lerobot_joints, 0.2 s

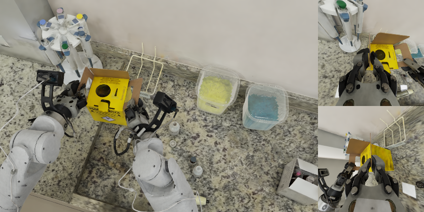R joints -46 -99 48 -95 -23 55 20, 533 152 222, 79 53 -31, 6 -56 -82, 2. L joints 65 -56 -91 -125 50 32 -68, 523 304 244, 90 -5 -42, 8 -96 27, 2. Camera 173 -39 1146, 37 11 -92, 28 -96 0
{"right_j1.pos": -46.2, "right_j2.pos": -99.1, "right_j3.pos": 48.3, "right_j4.pos": -94.7, "right_j5.pos": -23.2, "right_j6.pos": 54.9, "right_j7.pos": 19.5, "right_grip.pos": 1, "left_j1.pos": 65.3, "left_j2.pos": -56.0, "left_j3.pos": -91.2, "left_j4.pos": -124.8, "left_j5.pos": 50.2, "left_j6.pos": 32.3, "left_j7.pos": -67.9, "left_grip.pos": 1}

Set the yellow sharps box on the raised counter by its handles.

{"right_j1.pos": -47.8, "right_j2.pos": -100.0, "right_j3.pos": 45.9, "right_j4.pos": -96.4, "right_j5.pos": -23.7, "right_j6.pos": 55.6, "right_j7.pos": 19.2, "right_grip.pos": 0, "left_j1.pos": 73.3, "left_j2.pos": -56.2, "left_j3.pos": -98.7, "left_j4.pos": -130.2, "left_j5.pos": 48.4, "left_j6.pos": 33.0, "left_j7.pos": -67.6, "left_grip.pos": 0}
